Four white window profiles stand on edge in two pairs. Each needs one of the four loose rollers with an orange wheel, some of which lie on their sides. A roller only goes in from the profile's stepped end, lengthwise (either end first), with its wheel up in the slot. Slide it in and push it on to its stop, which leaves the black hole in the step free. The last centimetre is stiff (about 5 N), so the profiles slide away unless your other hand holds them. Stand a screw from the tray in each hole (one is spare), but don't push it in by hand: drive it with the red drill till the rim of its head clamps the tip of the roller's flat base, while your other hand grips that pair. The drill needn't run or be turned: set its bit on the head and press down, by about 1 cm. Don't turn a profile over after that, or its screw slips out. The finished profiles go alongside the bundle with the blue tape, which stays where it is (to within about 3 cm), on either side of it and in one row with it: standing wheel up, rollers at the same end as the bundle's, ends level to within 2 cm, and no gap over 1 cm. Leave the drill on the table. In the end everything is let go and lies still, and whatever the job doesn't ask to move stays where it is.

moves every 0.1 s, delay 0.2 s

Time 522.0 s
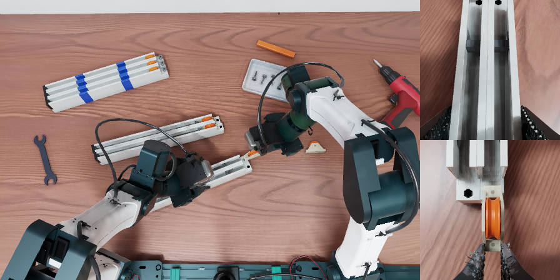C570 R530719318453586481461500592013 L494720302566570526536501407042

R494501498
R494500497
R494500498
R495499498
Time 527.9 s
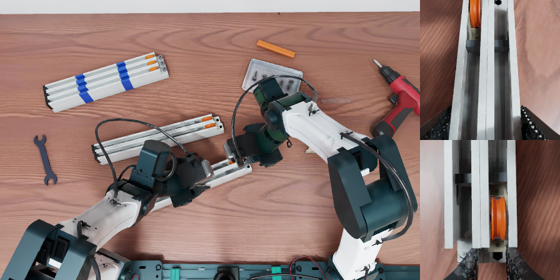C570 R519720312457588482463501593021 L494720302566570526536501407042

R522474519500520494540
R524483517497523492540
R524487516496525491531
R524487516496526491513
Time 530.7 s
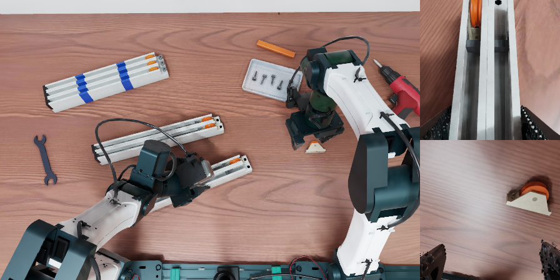C570 R558711319498596471596510525071 L494720302566570526536501407042

R515511506498510494500
R515513505497509495500
R514514504497508496500
R513513504497506496500
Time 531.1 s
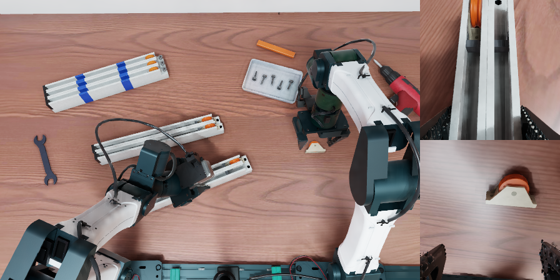C570 R562713319500594467599504512071 L494720302566570526536501407042

R511513503498504497500
R509514503498503498500
R509515502498502498500
R509515500497502498500
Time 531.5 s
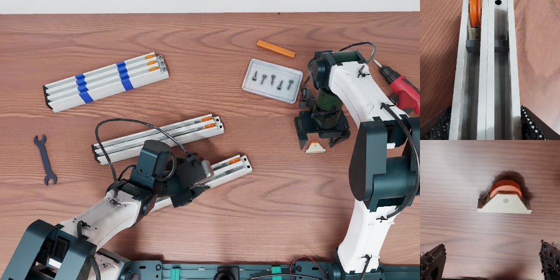C570 R563715319500594467600502507071 L494720302566570526536501407042

R509512499497502498500
R509510500497502498500
R509508500497502498500
R509508500498502498500
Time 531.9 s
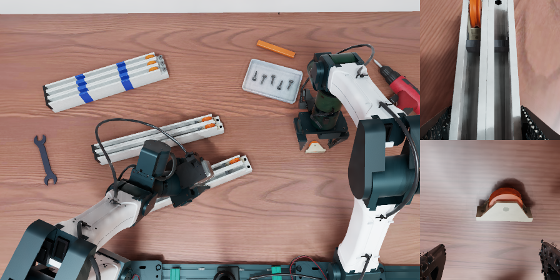C570 R563717320500594467600502507071 L494720302566570526536501407042

R509507501
R509507500
R508506501
R508506501
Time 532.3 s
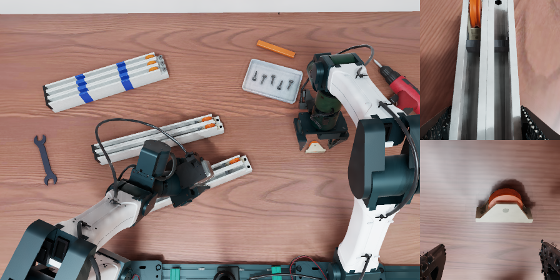C570 R563718319500594466600502506071 L494720302566570526536501407042

R508506501
R508506501
R508506501
R508506501
R508506501
R507505501
R505503501
R502501502
R501500502
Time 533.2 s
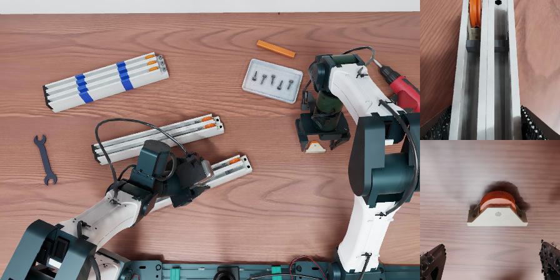C570 R565719319501594465600501505071 L494720302566570526536501407042

R500500502
R500500502
R500500502
hold
R500499502
R500499502
R500499502
R500499502
R500503502
R500507501500501501500
R500509500
R500511498
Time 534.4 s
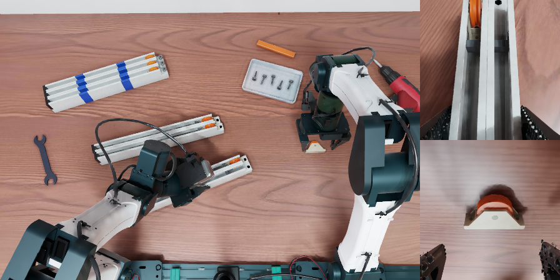C570 R565720320501594465600500505071 L494720302566570526536501407042

R499508496
R499507494
R499509493
R499509493
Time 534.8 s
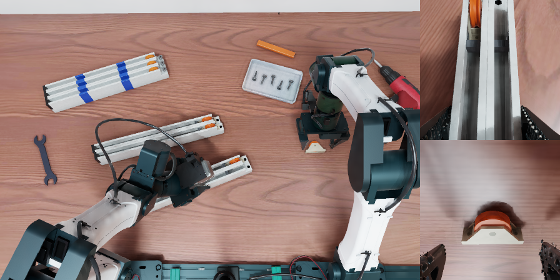C570 R565722321501594466600500504071 L494720302566570526536501407042

R499510492497501500500
R499510492
R499509492
R499506492497500501500
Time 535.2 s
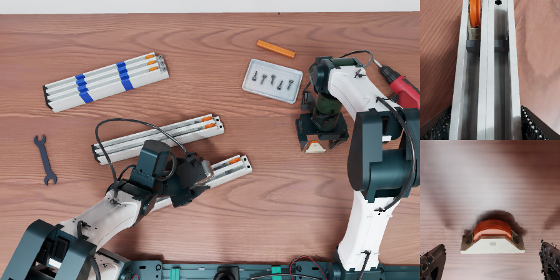C570 R565725321501594467600500504071 L494720302566570526536501407042

R499504492
R499503492
R499503492
R499503493
R499503493
R498503493
R498503493
R498503493
R498503493
R498503493
R498502494
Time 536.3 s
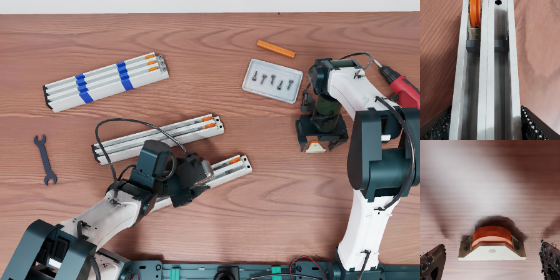C570 R566726321501594466600500504071 L494720302566570526536501407042

R499501496
hold
hold
hold
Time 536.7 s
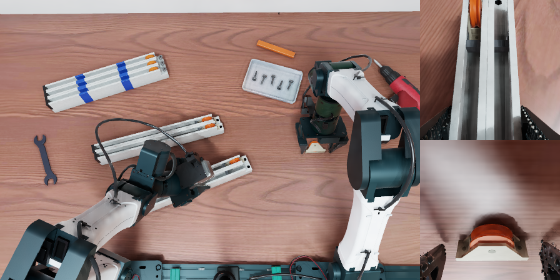C570 R566726320501594465600500504071 L494720302566570526536501407042

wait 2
R499499500500500500460
R499499500500500500460
R499499501500500500460
R499500501500500500460
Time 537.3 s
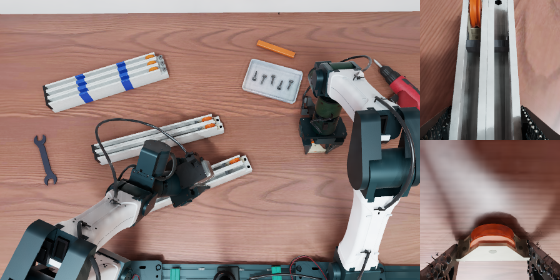C570 R566727319501593464600500504050 L494720302566570526536501407042

R499500501500500500460
R499500501500500500460
R500487501503500500490
R500475501505500500490
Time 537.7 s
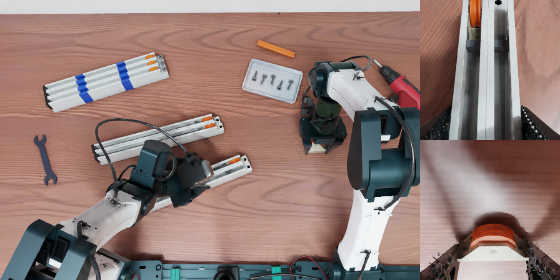C570 R566727319501593464600500504049 L494720302566570526536501407042

R500474504514500501490
R500473506522500501490
R499476508527500501490
R500480507526500501490
R500483505525500500490
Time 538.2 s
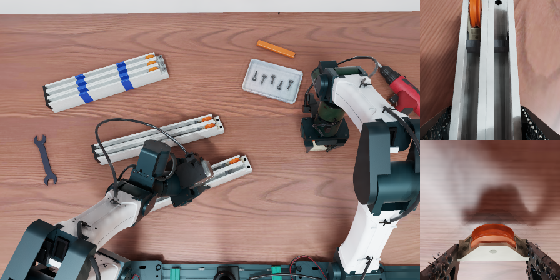C570 R566723320500598478600500504049 L494720302566570526536501407042

R500485505524500500490
R499486505524501500490
R499487505524501500490
R499488505524501500490
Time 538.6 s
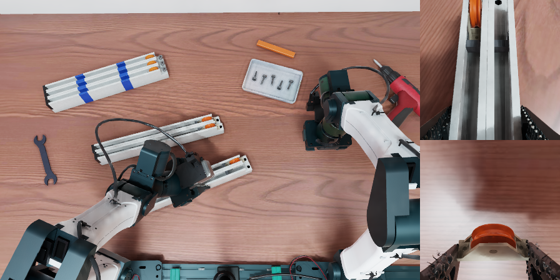C570 R565721323499600508600501504049 L494720302566570526536501407042

R500489505524501500490
R500490505523502500490
R500492504523502500490
R500493504523502500490
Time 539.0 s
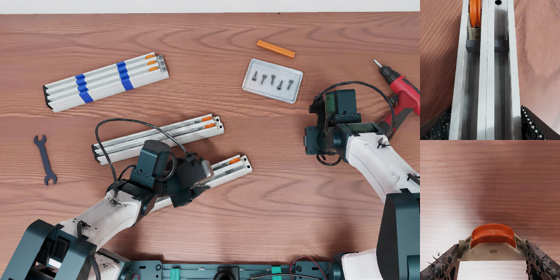C570 R565720326497594535600501504049 L494720302566570526536501407042

R500493504523502500490
R499497503522502500490
R499501502521502500490
R499505499519502500490
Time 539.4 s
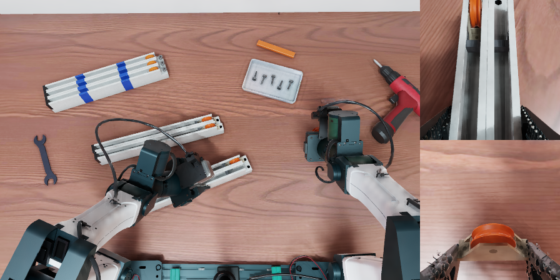C570 R566721328497580560600500504049 L494720302566570526536501407042

R499509498518502500490
R499515497514502500490
R500517495509501500490
R500514497506501500490
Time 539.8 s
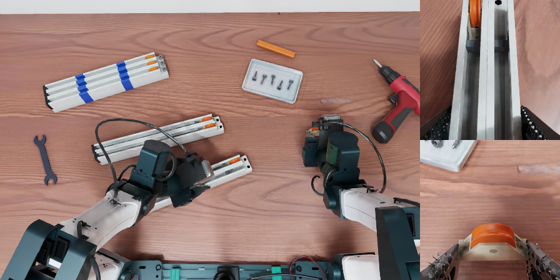C570 R565721330497559580600500504049 L494720302566570526536501407042

R499511498503501500490
R499510499
R499508500
R499506501
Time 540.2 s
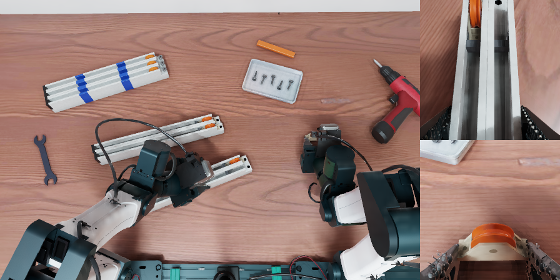C570 R566726329497553585600500504049 L494720302566570526536501407042

R499504500
R499504499
R499504499
R499504499
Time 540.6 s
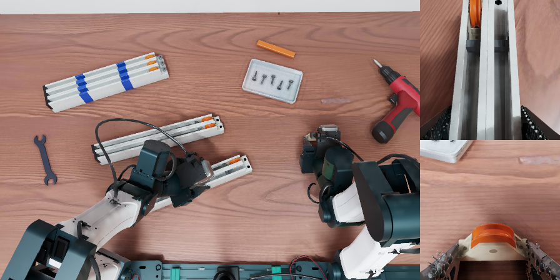C570 R566727330497552586600500503049 L494720302566570526536501407042

R499504499
R499504499
R499504499
R499504499
R499503499
R499503499
R499503499
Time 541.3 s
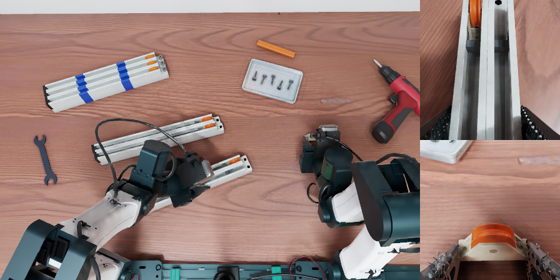C570 R565727330498552586600499503049 L494720302566570526536501407042

R499503499
R499503499
R499503499499500500517
R499503499499500500518
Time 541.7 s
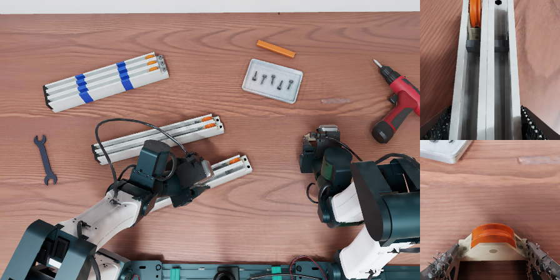C570 R565727330498551586600499502049 L494720302566570526536501407042

R499503499498500500515
R497503498
R497502499
R496502499
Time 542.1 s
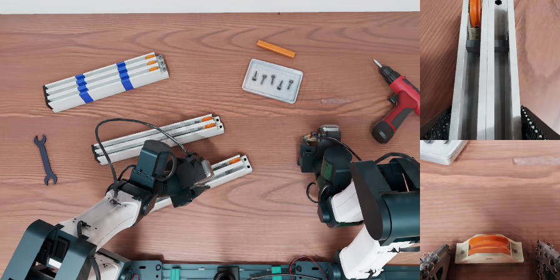C570 R566727330501551586600499500065 L494720302566570526536501407042

R496482506503497501500
R495462513506498501500
R496458513505491498500
R496456515507484496500
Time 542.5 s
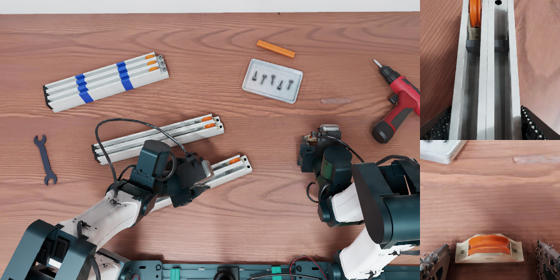C570 R566727330501554584600499500065 L494720302566570526536501407042

R496459516507477495500
R495463513505473494500
R493464513505470493500
R492462514506468492500
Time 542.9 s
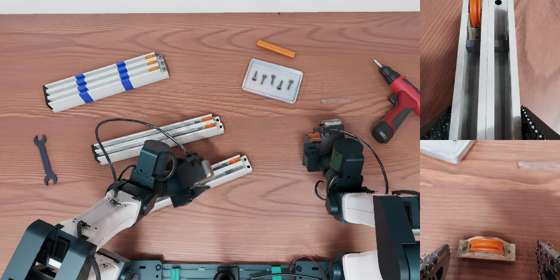C570 R567723329493560580599496511065 L494720302566570526536501407042

R492465514506468492469
R493468513507468493469
R495470512506468493485
R496473511505468494500
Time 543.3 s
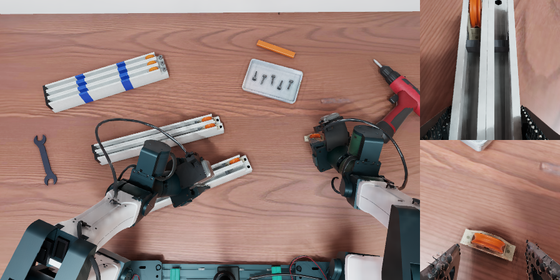C570 R567721328476568569593495537043 L494720302566570526536501407042

R498474512506468494500
R499474513507468494500
R500474514508469494500
R502474514509469494500
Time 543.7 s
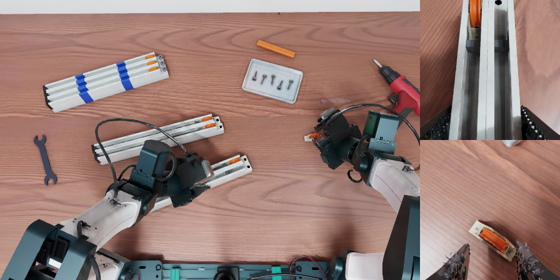C570 R567719328461575553579497562035 L494720302566570526536501407042

R504475514509470494500
R505476514509470494500
R506478515509470494500
R507480515508471494500
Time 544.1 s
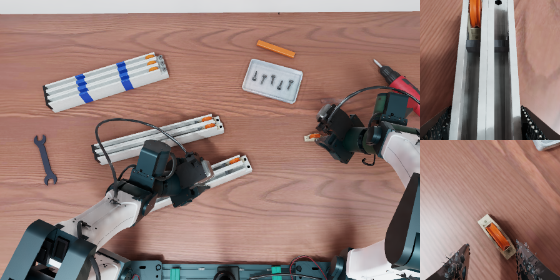C570 R567717327452580535558499582035 L494720302566570526536501407042

R509482516508471495500
R511484515508472494500
R512491513507472493500
R512496510505473493500
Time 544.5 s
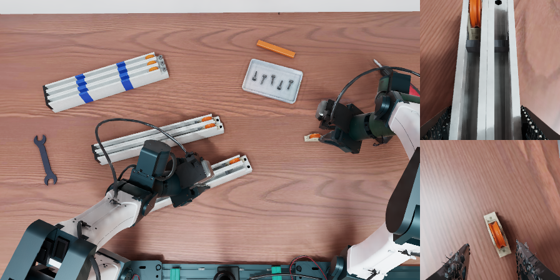C570 R568715328447583516532502595035 L494720302566570526536501407042

R510502508505477494500
R508505508506482496500
R506503507506487497500
R504501507505490498500
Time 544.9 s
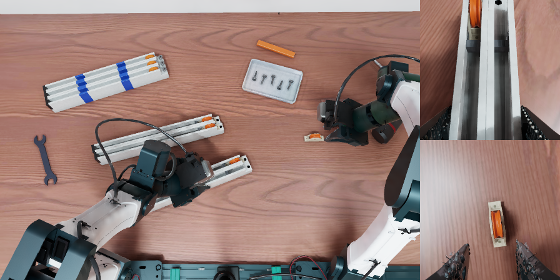C570 R571717328449586500508505600035 L494720302566570526536501407042

R502499508506493499500
R501499509506495500500
R500500509506497501500
R500501509505498501500
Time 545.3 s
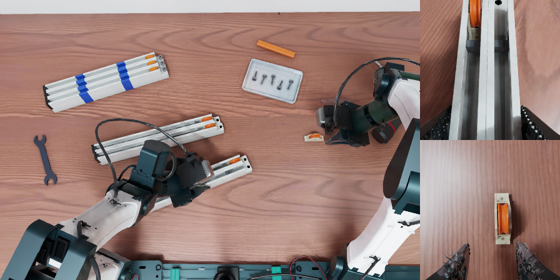C570 R572720327451587496500505600035 L494720302566570526536501407042

R500499508505499501500
R499497507504499501500
R499495506504499501500
R499495506504499501500
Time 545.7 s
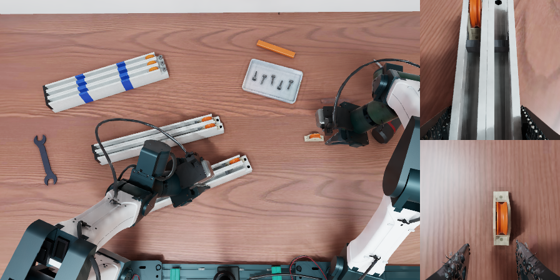C570 R572721328451587496498504600035 L494720302566570526536501407042

R499495506504499501500
R499495506504499501500
R499495506504499501500
R499495506504499501500
R499495506504499501500
R499495505503500501500
R499495504503500501500
R499495504
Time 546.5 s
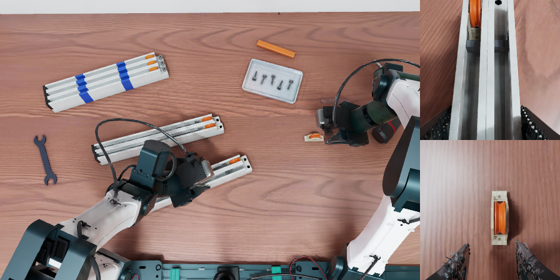C570 R572721328451587496497503600035 L494720302566570526536501407042

R499495504
R499495503
R499495503
R499495503
R499495503
R499495503
R499495503
R499495503
R499495502
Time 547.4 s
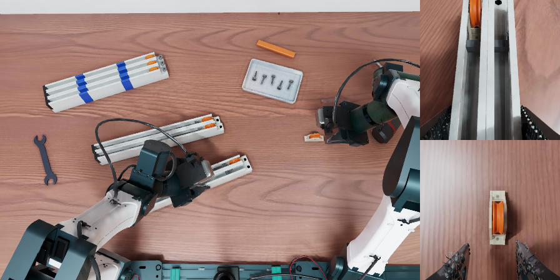C570 R572722329451587497497502600035 L494720302566570526536501407042

R500495502
R500495502
R500496502
R500496502
R500495502
R500495502
R500496502
R500496502
R501500503501501501500
R502505503501502501500
R501505502
R501508499
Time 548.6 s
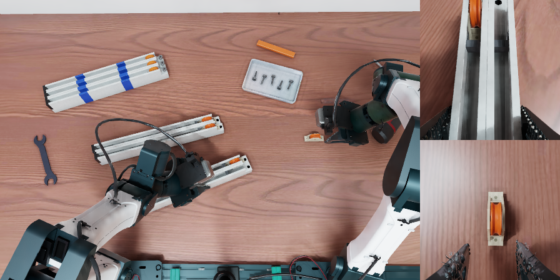C570 R572721329451587498497501600035 L494720302566570526536501407042

R500510496498502501500
R499513495497502501500
R499515493496502502500
R499516493496502502500
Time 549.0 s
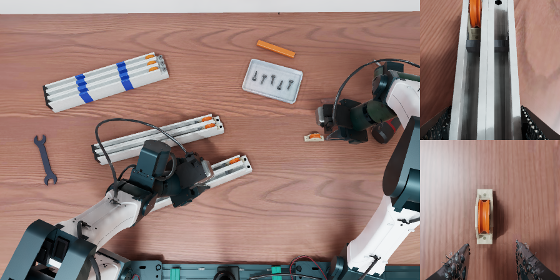C570 R573722331451587501497497600035 L494720302566570526536501407042

R499516493496502501500
R499513493496501501500
R500510493496502501500
R500508493496502501500
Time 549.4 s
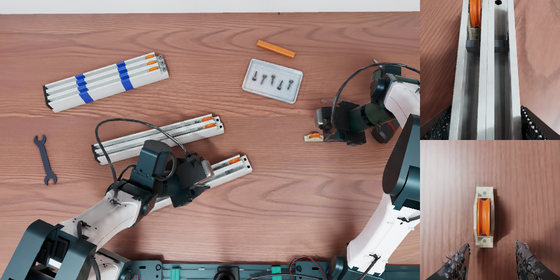C570 R572725331451587501497497600035 L494720302566570526536501407042

R500508493496502501500
R500507494496502501500
R500507494496502501500
R500507494496502501500
R500507494496502501500
R500507494496502501500
R500506494496502501500
R500504495497501501500
